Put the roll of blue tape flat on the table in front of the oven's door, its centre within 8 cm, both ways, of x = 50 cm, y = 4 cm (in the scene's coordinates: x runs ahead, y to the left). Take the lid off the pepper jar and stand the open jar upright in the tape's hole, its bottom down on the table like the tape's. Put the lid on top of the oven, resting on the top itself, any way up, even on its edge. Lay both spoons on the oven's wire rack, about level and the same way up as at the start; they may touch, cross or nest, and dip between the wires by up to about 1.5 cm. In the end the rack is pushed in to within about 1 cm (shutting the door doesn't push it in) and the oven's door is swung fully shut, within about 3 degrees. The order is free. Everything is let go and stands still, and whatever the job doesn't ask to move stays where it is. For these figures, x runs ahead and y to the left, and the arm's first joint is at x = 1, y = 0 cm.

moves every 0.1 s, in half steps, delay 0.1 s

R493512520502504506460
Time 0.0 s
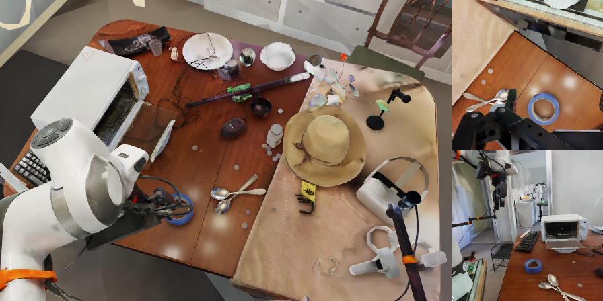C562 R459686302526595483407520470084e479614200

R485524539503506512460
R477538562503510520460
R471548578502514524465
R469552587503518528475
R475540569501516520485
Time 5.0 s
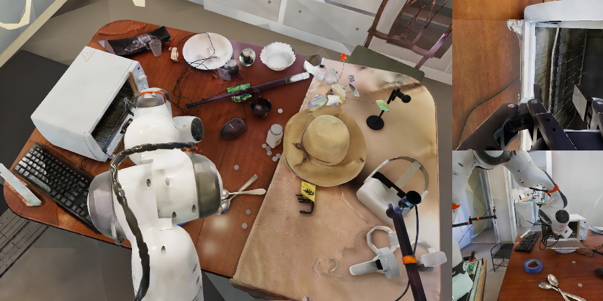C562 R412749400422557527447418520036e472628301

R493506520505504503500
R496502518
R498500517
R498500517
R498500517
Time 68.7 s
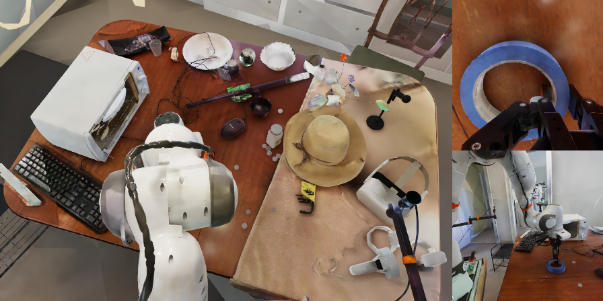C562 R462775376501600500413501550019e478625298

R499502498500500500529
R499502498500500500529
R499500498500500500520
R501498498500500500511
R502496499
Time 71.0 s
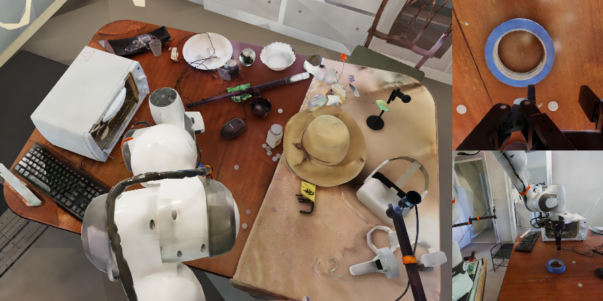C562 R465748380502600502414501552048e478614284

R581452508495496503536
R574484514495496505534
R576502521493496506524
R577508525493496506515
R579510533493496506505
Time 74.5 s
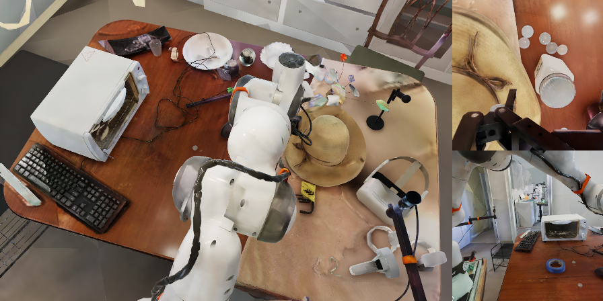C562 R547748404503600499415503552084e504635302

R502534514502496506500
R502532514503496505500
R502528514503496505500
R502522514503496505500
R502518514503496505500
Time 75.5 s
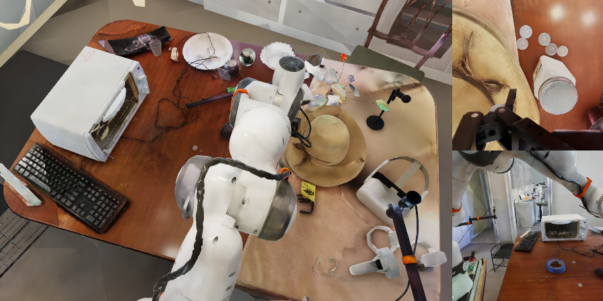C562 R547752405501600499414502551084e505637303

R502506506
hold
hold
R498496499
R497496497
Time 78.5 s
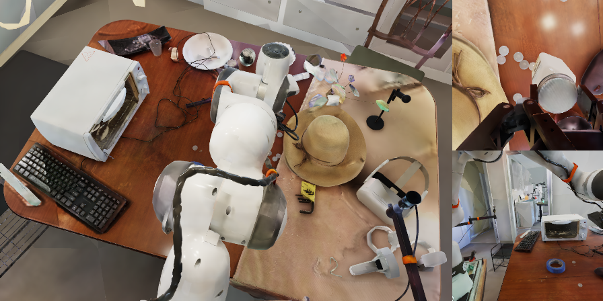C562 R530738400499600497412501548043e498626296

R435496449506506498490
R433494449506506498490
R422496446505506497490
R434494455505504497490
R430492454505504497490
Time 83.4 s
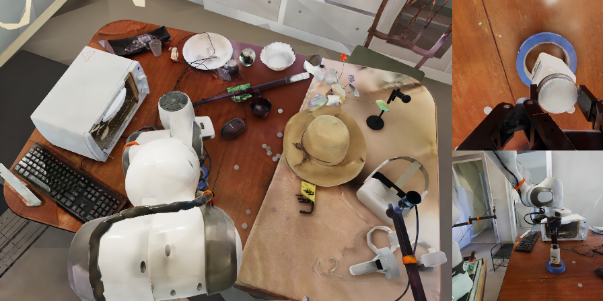C562 R471743369501600500413501550043e478609273

R499540504
R498548507
R498554509
R499550511
R499544513
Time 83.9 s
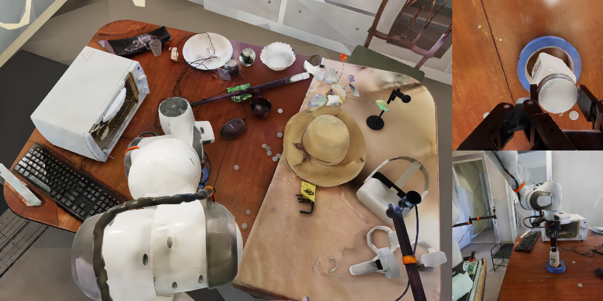C562 R471748368501600500413501550043e479609275

R499538513
R499534513
R499534513
R499534513
R499528513
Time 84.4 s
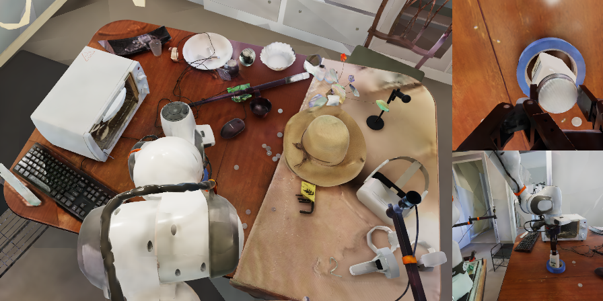C562 R471753368501600500413501550043e479611278

R499524513
R499520511501478502490
R499520511501456502490
R498520509499420502490
R498520509499392502490
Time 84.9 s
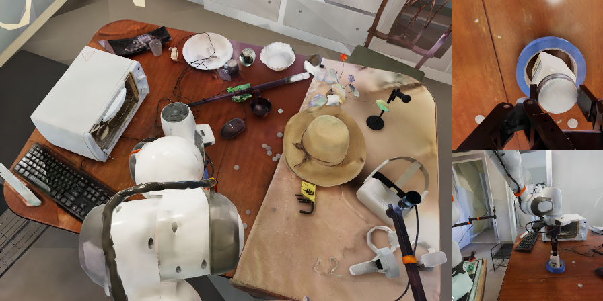C562 R471753368501600500408501540043e479611279

R500520508499368502490
R500520508499356502490
R500520508499348502490
R500520508499344502490
R498520509497346503490
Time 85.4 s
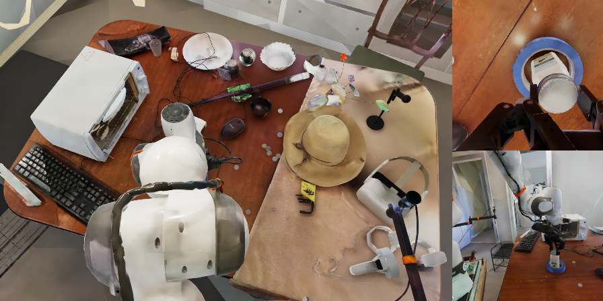C562 R471753369502600500409502459043e481611279

R498520509497348505490
R498520507497366505490
R498520507497382505490
R498520507497420503490
R498520507497452503490
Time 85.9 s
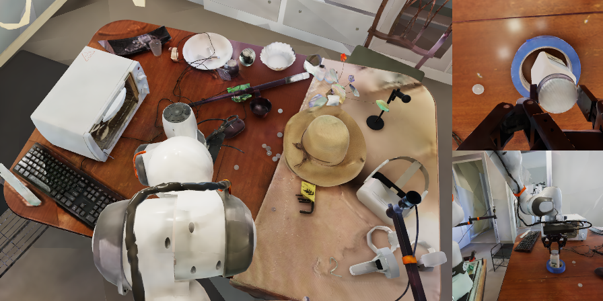C562 R471753369502600502471502404043e484612279

R498504507497476505490
R496486507495486505490
R498462507495492505490
R496440507495494505490
R495426505497496505490
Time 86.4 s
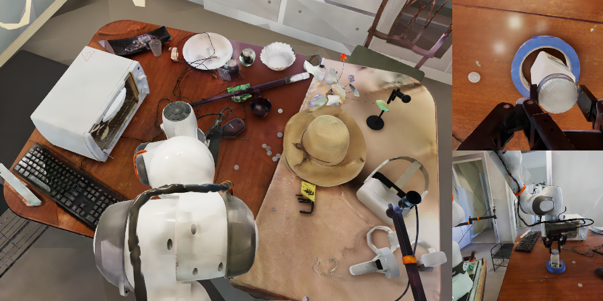C562 R472752369502600501484501401043e484611278

R497422505499496504490
R496444501497496505490
R496468499497496505490
R496488499497496505490
R494500500495496505490
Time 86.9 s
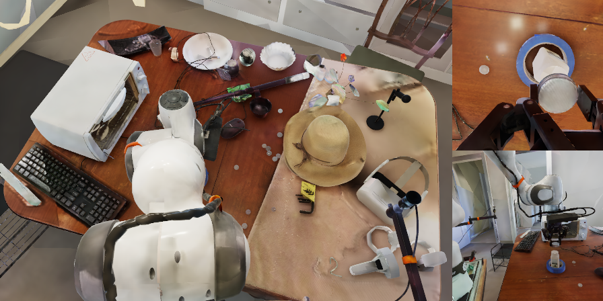C562 R472741370503600502484502401043e481608271

R494504500496496507490
R494504500496496507490
R495502503497496505490
R497502505
R495502505
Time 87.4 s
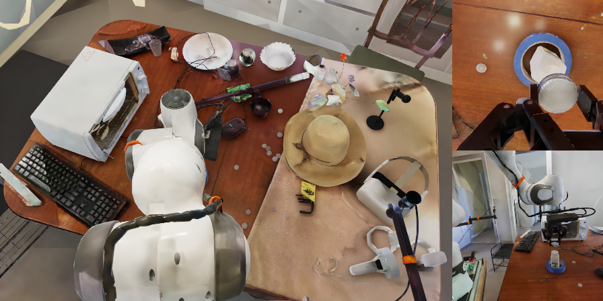C562 R472741369501600501485501401043e481608271

R496502507
R496502507
R497504505
R499504502
hold
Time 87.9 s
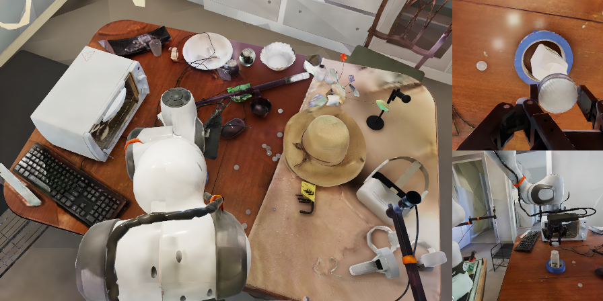C562 R471741369500600500486500401043e481608272

hold
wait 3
R487484506
R472468512
R440444524
R415424531
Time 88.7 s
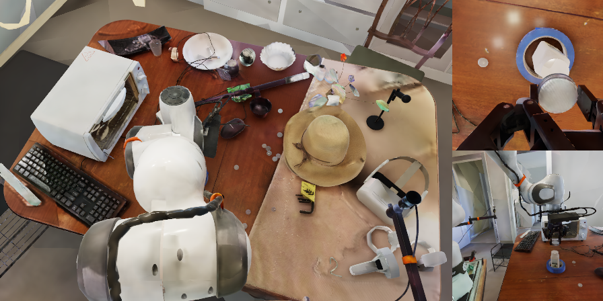C562 R469739371500600500487500401043e481608272

R403424532
R402430528
R409440524
R442460515499506498490
R442470517499506498490
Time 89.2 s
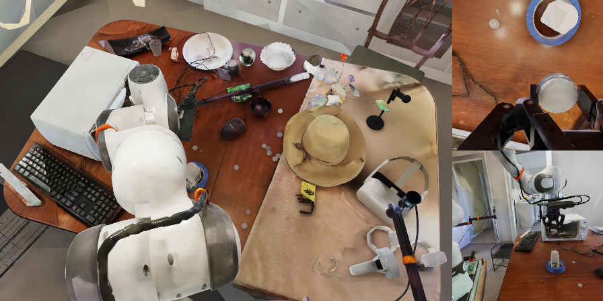C562 R452727377499600500488500401043e478608272

R437476521499506498490
R422476527
R436484523
R432486526
R432486530
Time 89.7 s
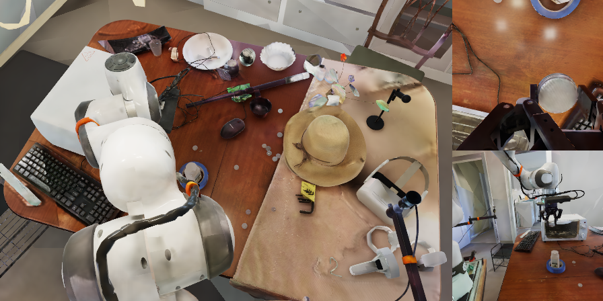C562 R440722380499600500488500401043e476609275

R420482535
R437488529
R433488530
R430490533
R419486538
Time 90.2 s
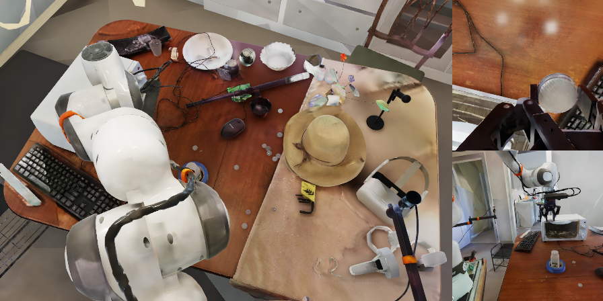C562 R428718384499600500488500401043e475612280

R434492532
R431494535
R427494538
R417492545
R433496536
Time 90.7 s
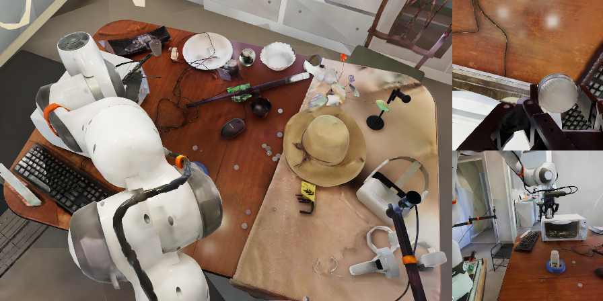C562 R415715389499600500488500401043e473616287

R430498541
R427500544501506496490
R416500551501506496490
R433502543501504496490
R430506547501504496490
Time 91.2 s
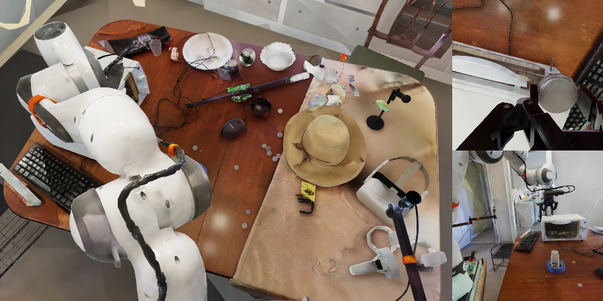C562 R402714394498600499488499401043e468623295

R427508552501504496490
R416508557503506495490
R432510547503506495490
R435522544503506495490
R443528542503506495490
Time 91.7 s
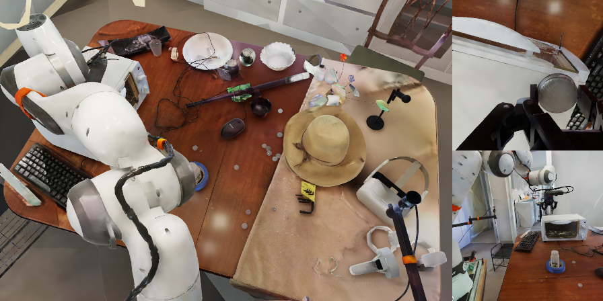C562 R389714400498600498488498401043e461633303

R449528542505506495490
R460532535505504497490
R470534527505504497490
R478532520505504495490
R484524519505506495490
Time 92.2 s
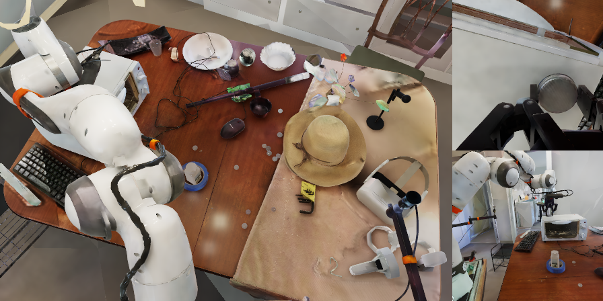C562 R383720404498600497488497401043e455642308

R486520516507504494490
R487518514507504494490
R489518513507504494490
R489518513507504496490
R489516513507504496490
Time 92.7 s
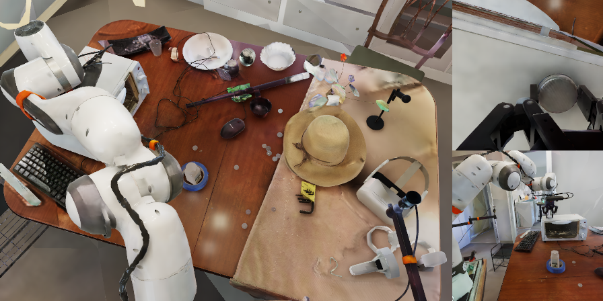C562 R382725404498600496488496401043e454645310

R489512513509504496490
R487508514509504496490
R487504514509504496490
R487502514509504496490
R487502514510504497490
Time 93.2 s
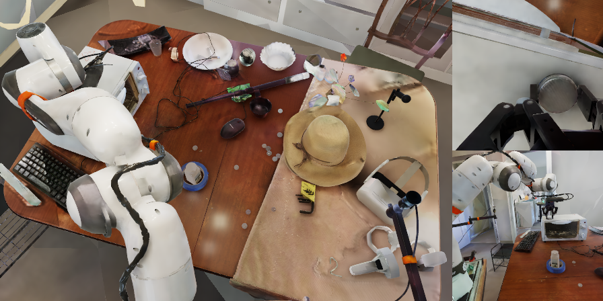C562 R382726404499600496488496401043e454646310

R488502516510504497490
R489502511508504498490
R494500508505502497490
R497500505
R499498504
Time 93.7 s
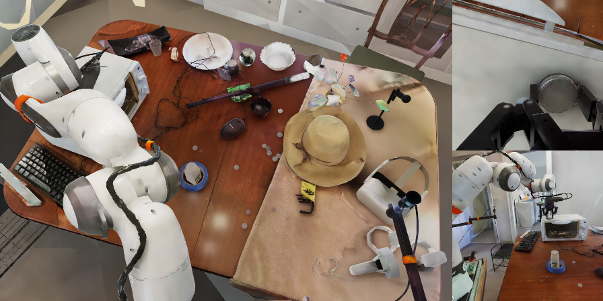C562 R381726406500600500486500401043e453646309

hold
hold
hold
hold
hold
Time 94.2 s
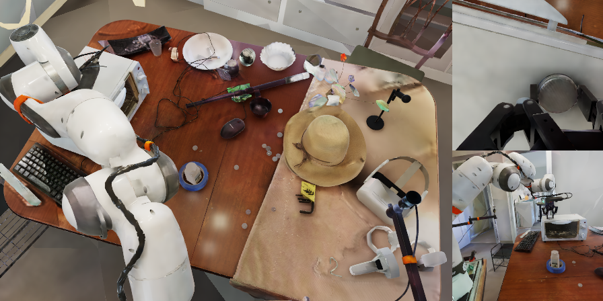C562 R381726406501600500486500401043e452646309

hold
hold
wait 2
R501500498498500501527
R501500498498500501527
R501500498498500501527
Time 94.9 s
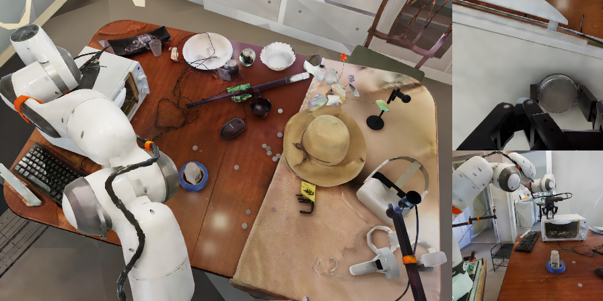C562 R381726406500600500486500401047e452646310

R501500496498500501520
R501500496498500501510
hold
hold
hold
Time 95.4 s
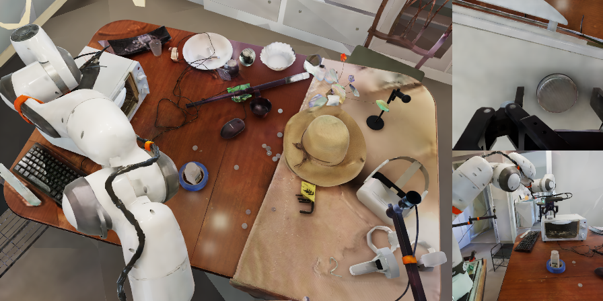C562 R381726406501600500486500401070e452646309

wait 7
R505480497
R509460496
R519426493
R528396490
R530392488
R529398486
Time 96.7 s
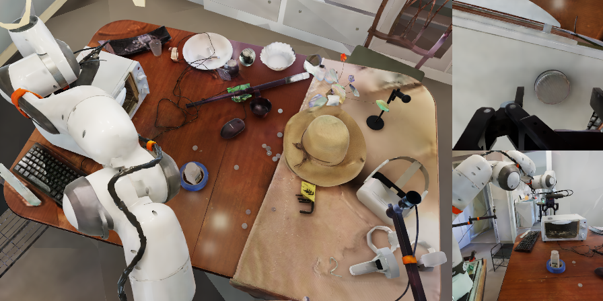C562 R382718406499600499484499401070e453644309

R522432488
R514464490
R509488494
R507498494
R507498496
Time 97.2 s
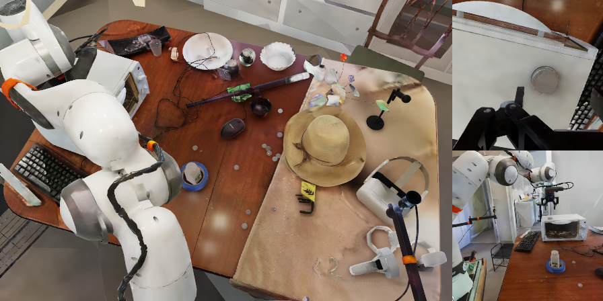C562 R385708405499600499484499401070e454640306

R507498496
R507498496
R507498496
R507498496
R508496498
R506496498
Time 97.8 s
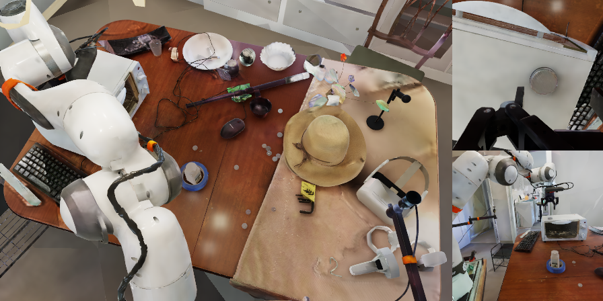C562 R385708404500600499486499401070e455639306

R504496499
hold
hold
hold
R497502503
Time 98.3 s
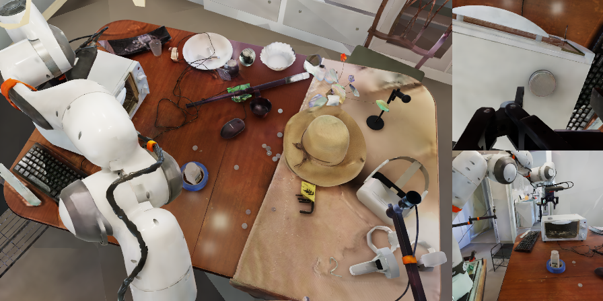C562 R386707404501600499486499401070e455638306

R497502503
R497502505
R497500505
R497500505
R497502503
R497502503
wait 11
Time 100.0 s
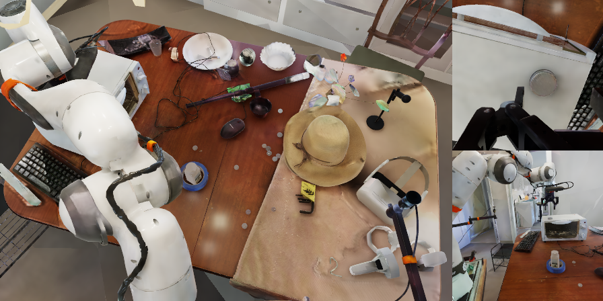C562 R386708404500600500486500401070e455638306

hold
hold
hold
hold
hold
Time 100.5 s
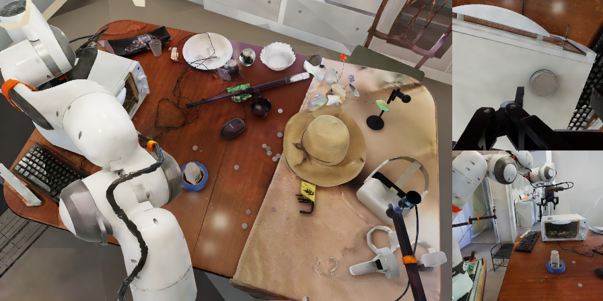C562 R386708404500600499486500401070e455638306

done
